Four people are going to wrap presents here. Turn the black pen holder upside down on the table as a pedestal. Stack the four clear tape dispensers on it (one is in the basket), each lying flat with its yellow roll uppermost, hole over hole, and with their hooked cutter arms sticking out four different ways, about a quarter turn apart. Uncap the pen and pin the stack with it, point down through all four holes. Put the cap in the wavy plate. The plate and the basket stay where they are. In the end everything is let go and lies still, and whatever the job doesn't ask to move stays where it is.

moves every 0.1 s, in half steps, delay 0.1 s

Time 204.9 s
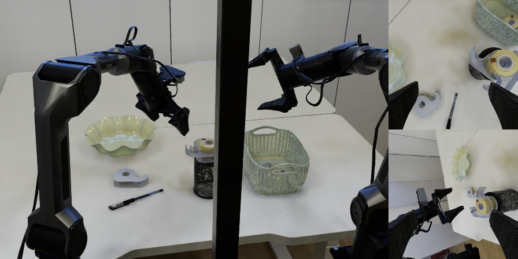C528 R533609518417544535543590489099 L481639522525590535580501440099

L392602498488420503500
L399606489488426503500
L403608485490430503500
L423588488492446501500
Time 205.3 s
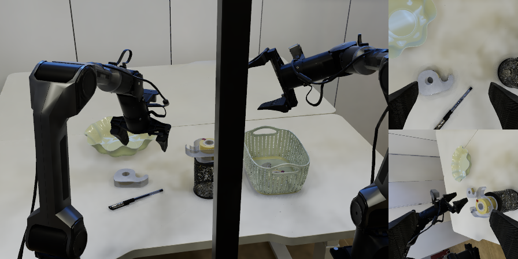C528 R533609518417544535543590489099 L463657521507593536598500483099

L443566490496460502500
L468536495498480502500
L482518496500490502500
L490510497
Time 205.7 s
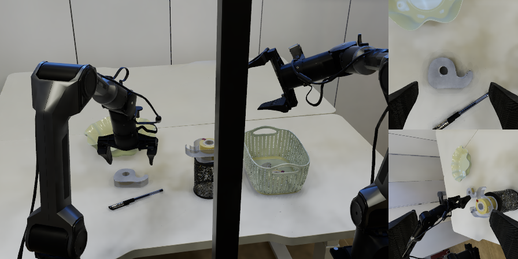C528 R533609518417544535543590489099 L459663520502594535600499496099

L490510495
L490510495
L492510495
L494506497
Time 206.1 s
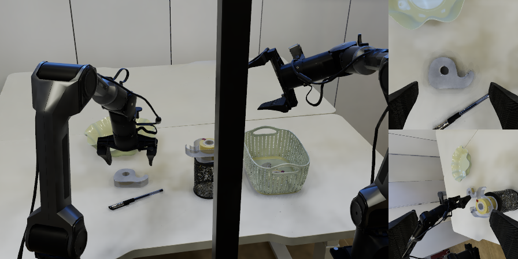C528 R533609518417544535543590489099 L458663520502594535600500496099

L496504498
hold
hold
hold
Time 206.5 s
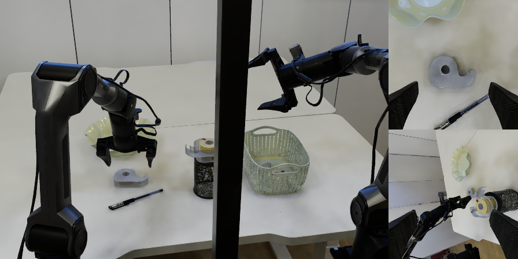C528 R533609518417544535543590489099 L458664520501594535600500496099

hold
L500510502
L500520504
L497538508
L497550510500498500500
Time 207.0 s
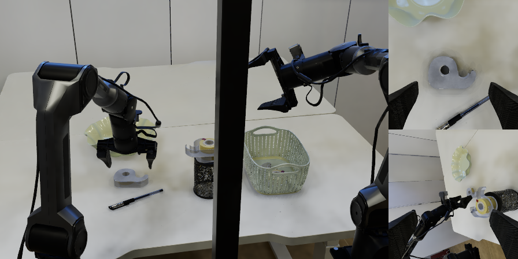C528 R533609518417544535543590489099 L458668520501594535600500496099

L498550514
L498546516
L500540516
L500536516
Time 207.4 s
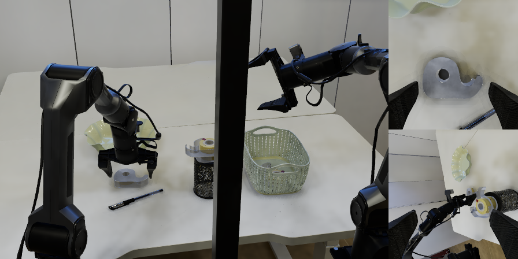C528 R533609518417544535543590489099 L458675522501594534600500496099

L500524514
L498514514
L499504512
L501498510
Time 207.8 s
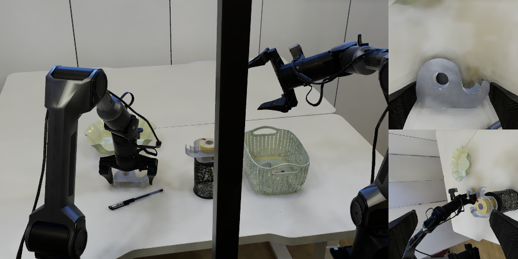C528 R533609518417544535543590489099 L457680522501594533600501496099

L501494510
L501492510
L501494508502498498484
L501494508502500498484
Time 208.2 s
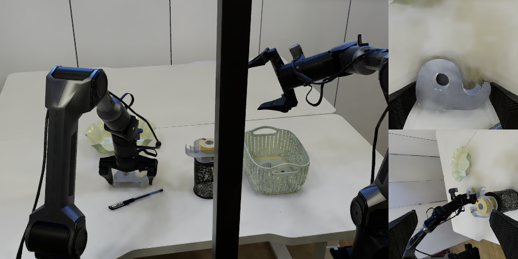C528 R533609518417544535543590489099 L457680523501594534600501497093

L501494508502500498491
L501494506502500498491
L502496504502500500491
L502498502
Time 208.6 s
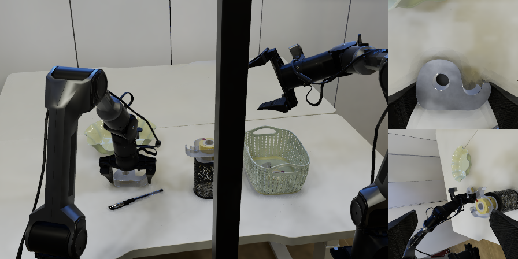C528 R533609518417544535543590489099 L457679523501594534600500497093

hold
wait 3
R489498495489502505500 L500488500
R477498487481502510500 L500476500
R453494473457502524500 L506446497506500497490
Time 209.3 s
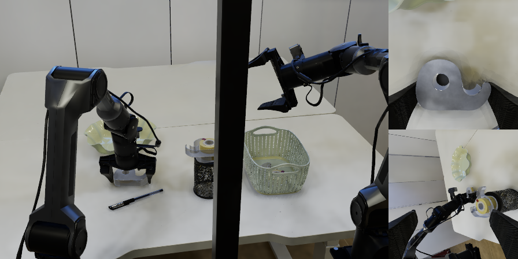C528 R532609517417543534540590482099 L457678524501593536600500497093

R430490462440502532500 L513416491513500495490
R416490455424504536485 L532392485532500485490
R409490448414502537485 L549386473543500476490
R411486446412498533492 L568384465552504461490
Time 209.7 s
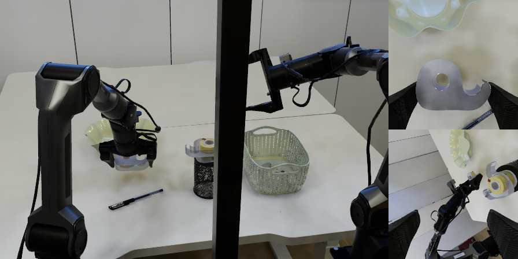C528 R521608511411539523524584451085 L461663523506587549600494498093

R413484446412498531500 L578378464560506452490
R432486458431496523500 L583374461556512444490
R447488468448496514500 L587372457551514435490
R470492483471496509500 L586374453544520430490
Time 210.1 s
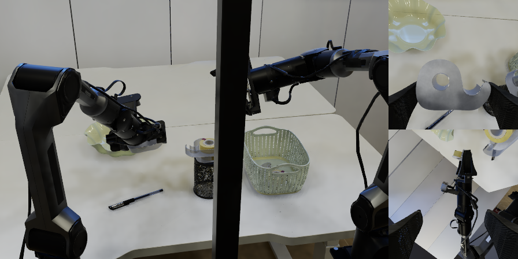C528 R510607504406533510514561422084 L472643518529562573594468489093

R483494490485496504500 L588376447536528429490
R489496493494496503500 L587378439528534429490
R490496495496496502500 L581378436522536430490
R490496495 L578384432515542433490
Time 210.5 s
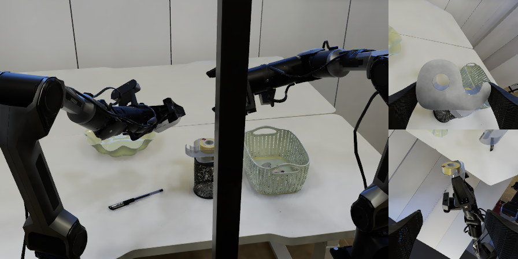C528 R509606503406532509512557419084 L487622510560529574571438466093

R492498495 L572390429509546439490
R494498495 L553418441505538454490
R496498498 L537442456501530468490
L519466476502516482490
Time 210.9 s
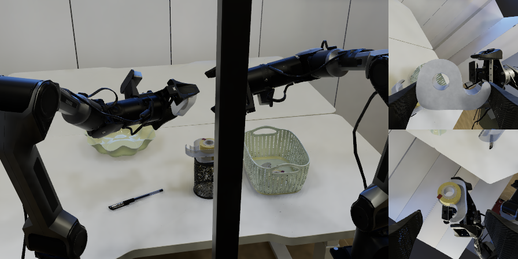C528 R508606503405532507513556418084 L497608501581506558540422452093

L507480489503506492490
L500490496
L498492500
L498492500
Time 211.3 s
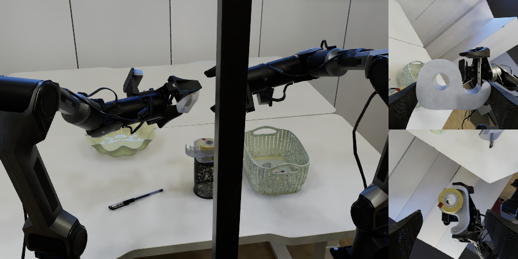C528 R508606503405532507513555418084 L497607500582504557538421451093

L500492498
L500492500
L498494500
L498496500
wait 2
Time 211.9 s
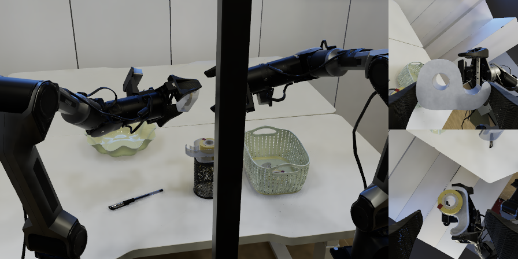C528 R508606503405532507513555418084 L497606500582504557538422451093

hold
R488504499506500503500
R478506500511502505500
R461510504511502505500
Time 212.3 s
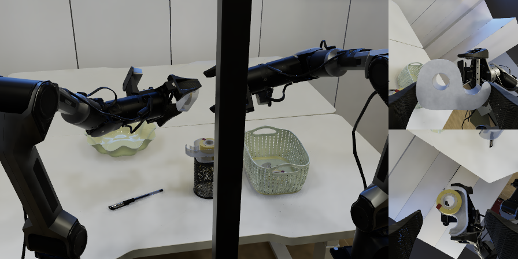C528 R505605502405530506513559420084 L497606500582504557538422451093

R451518511510506503500
R446524512506506501500
R444522514504506500500
R456514513
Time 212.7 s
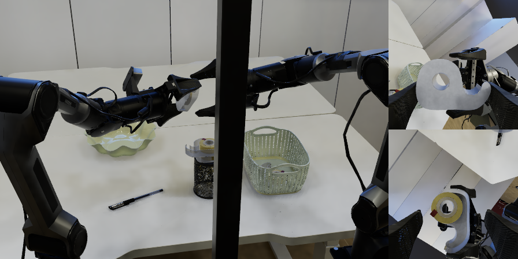C528 R497609502405529507512560421084 L497606500582504557538422451093

R468508513
R485502510
R495500510
R499498508504502500465
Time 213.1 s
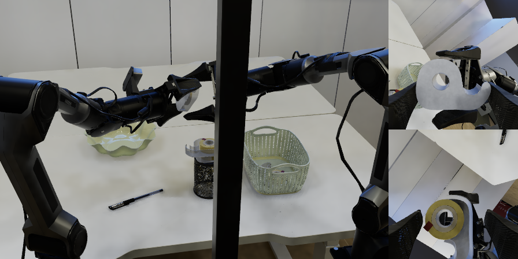C528 R493610503405529508512560421077 L497606500582504557538422451093

R501500508502502500465
R501500508502502500480
R502502504502502498490
R500502502502502498490
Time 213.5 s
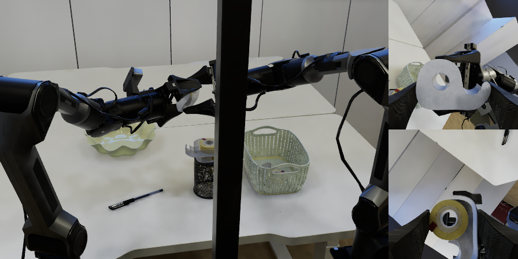C528 R493610503405528508511561421061 L497606500582504557538422451093

R500502502502502498490
R502502504
R502502504
R502502502
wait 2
L500498502498500500514
L500498502498500498508
L500498502498500498506
hold
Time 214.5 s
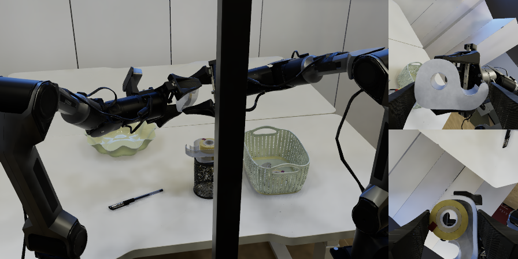C528 R493610504405529510511562422061 L497606500582504558538421451099

hold
hold
L495500493
L489500491
L474500479
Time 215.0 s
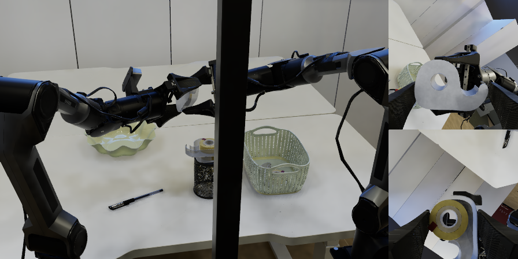C528 R493610504405529510511562422061 L496605500581503558537421452099

L463504468
L454512461501500506500
L452516461503498508500
R502506498505494494490 L452532477510486521500
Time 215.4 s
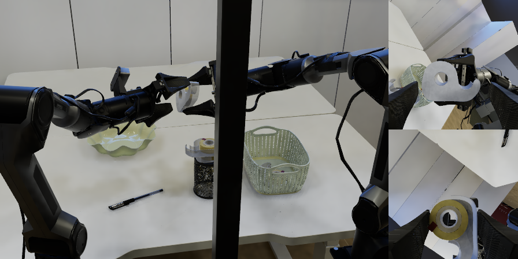C528 R493610503405529509511561422061 L488604496581502559539423450099

R503514492508490485490 L451546491517476532500
R508530485520480466490 L447566506522466553500
R510542479529472451490 L442578518525460565500
R516552480539468438490 L437590523522462577500
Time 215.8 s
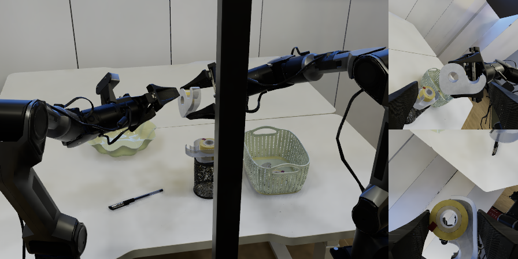C528 R495615502410543505527565429061 L481610496569510571562441448099

R522560482544468432490 L435594521515466584500
R527560491546470429490 L436598515504474589500
R530560497548474429490 L436602511496480592500
R532554505552476429490 L437606505486490591460
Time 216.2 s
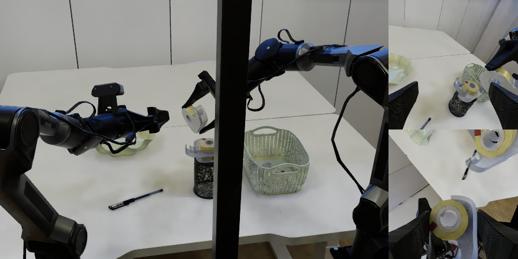C528 R501625498436577505568559457060 L470625500544534583590486458092

R531550509556478432490 L437604501478496592460
R528542517559480434490 L442604498468506587460
R528538519561480436490 L444604496460512586472
R524532523565478439490 L447596492456516576485
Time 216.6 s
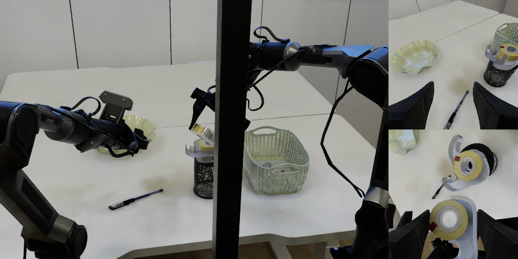C528 R507633498467591525591537484060 L460639500523561576587523456042

R512516519547484461490 L463576488458518552495
R510516519547484461490 L468580482449522547500
R510518517551480457490 L466588478439530542500
R510520515560476452490 L459596473427536542500
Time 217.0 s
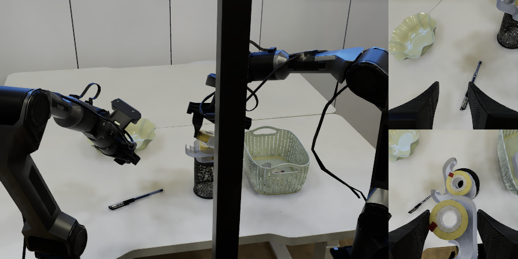C528 R510635501485586548599516502060 L455650500512583554572530438039

R505514513548478463490 L463594468425544528500
R501508510537484474490 L470588465422544514500
R497504508522490484490 L481568468437536501500
R494504503511494491490 L489550469454528495500
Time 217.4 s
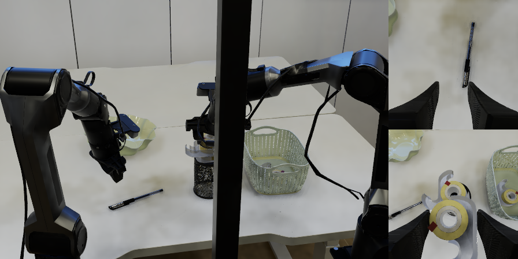C528 R511636502491578562599502512060 L450661498511597522556512418039

R494506501504496496490 L497530475472516495500
R494506499 L500518480482508496500
R494506499 L500512482488504499500
R492504499 L500512484490502499500
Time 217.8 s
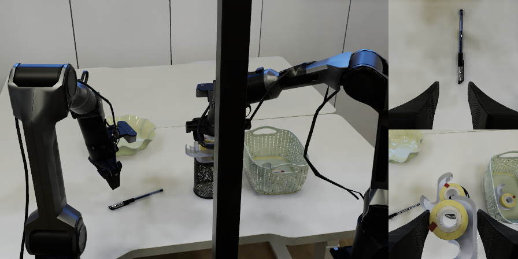C528 R511636502491577563599501513060 L449663497515598514552505415039

R494504499 L500512482490502499500
R494504499 L502512482490502499500
L502510486492502501500
L501506490
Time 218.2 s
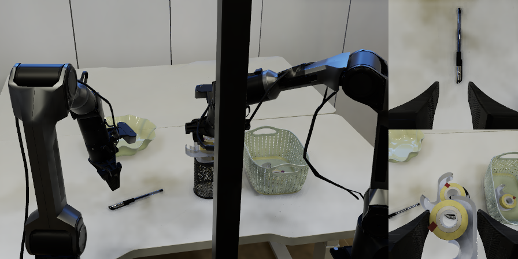C528 R510637502492577563599500513060 L449664495515598511551502414039

L499504494
L498502496
hold
hold
hold
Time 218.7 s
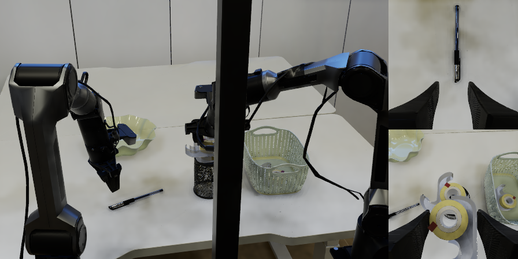C528 R510637502492577563599500513060 L449664495515598510551501414039

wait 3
R499500508
R498500516500496500490
R496502536500490500490
R498502556500486500490
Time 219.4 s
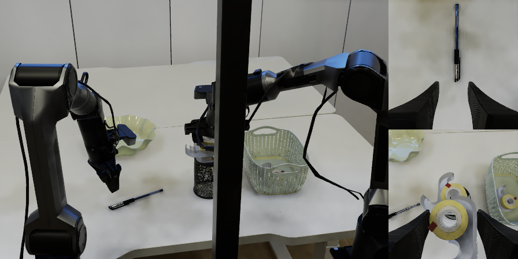C528 R510637504490577563599500515060 L449664495515598510551501414039

R498506560498486500490
R496508556498486502490
R494510538500490504490
R493512523500494504490
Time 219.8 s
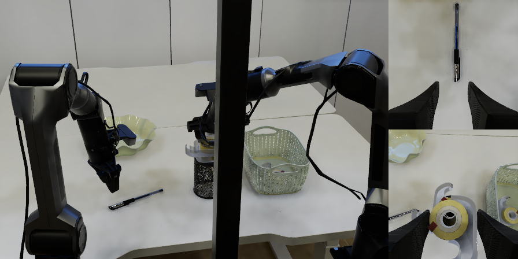C528 R510640513486577562597499523060 L449664495515598510551501414039

R495512511
R499512506
R502508504
R502502504
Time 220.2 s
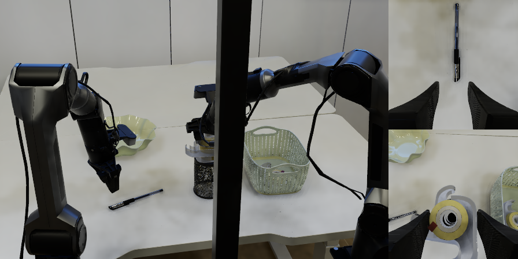C528 R509642514485578561597500524060 L449664495515598510551501414039

R502500504
R504500504
R504498504
R502500504
hold
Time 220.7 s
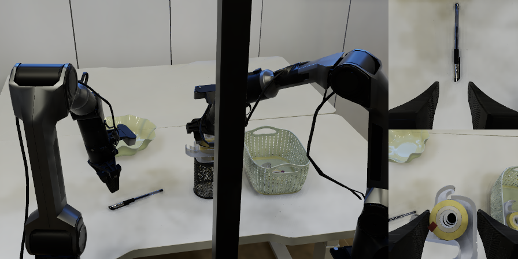C528 R510642514485578561597500524060 L449664495515598510551501414039

hold
hold
R500500500500500500520
R500500500500500500520
R500500500500500500513
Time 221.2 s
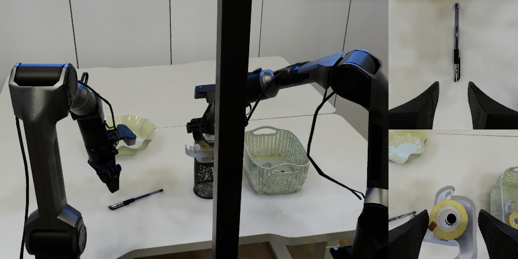C528 R510642514485578561597500524079 L449664495515598510551501414039

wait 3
R500488496
R501476490
R506450485
R508424479500498498500
R522418486497488492500
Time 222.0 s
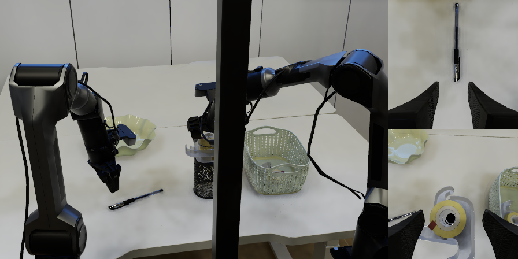C528 R510637514485577562597499524079 L449664495515598510551501414039

R535428496494480483500
R549450511489466475500
R562464525487456468500
R565472531487446468520
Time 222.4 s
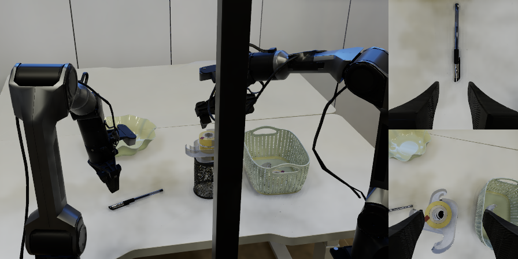C528 R517629516486582555592489539079 L449664495515598510551501414039

R563474533487440470520
R561480531489436475510
R559484529490434477500
R556508522486430480500
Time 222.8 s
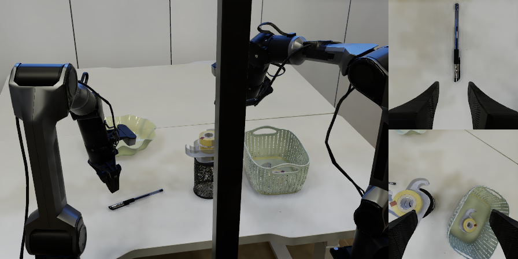C528 R529627523484589544571480567099 L449664495515598510551501414039

R554530518482426482500
R551560512477424485500
R549582507473424489500
R548594503474424499500
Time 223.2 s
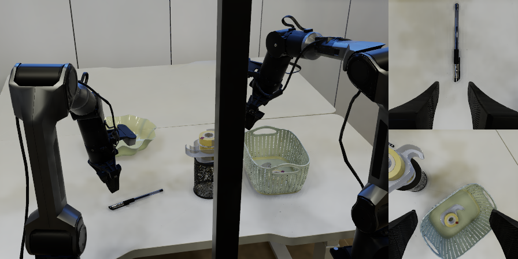C528 R540635527479594526537483591099 L449664495515598510551501414039

R549600497473424505500
R545600497478430516500
R539594496482436522500
R525588495488454521500
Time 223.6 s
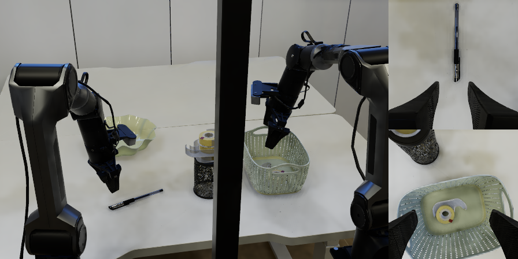C528 R550654529467594502497497600099 L449664495515598510551501414039

R513584493490468517500
R501576492493482511500
R494572495493492507500
R492554497495498506500
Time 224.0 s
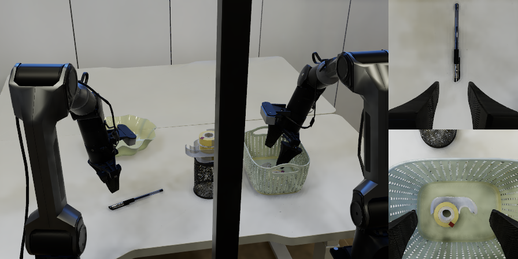C528 R552666527463593494487501599099 L449664495515598510551501414039

R492538497
R492518495
R492506497
R492500497
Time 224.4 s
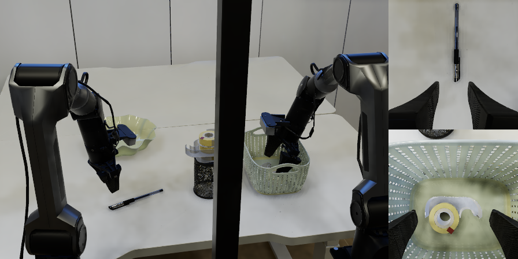C528 R552671528463593494487501599099 L449664495515598510551501414039

R492500495
R492500495
R492498495
R494498497
R496500498
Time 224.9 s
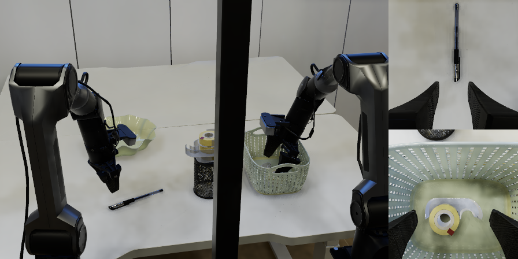C528 R552670527462592494487501599099 L449664495515598510551501414039

hold
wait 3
R498504498500498500500
R498508498500496500500
R498516500
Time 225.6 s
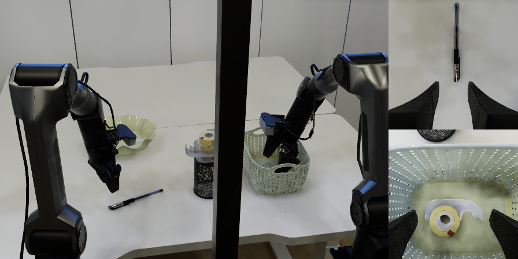C528 R551671527461592493487502599099 L449664495515598510551501414039

R498524500500496500500
R498528502
R498530502
R498522504
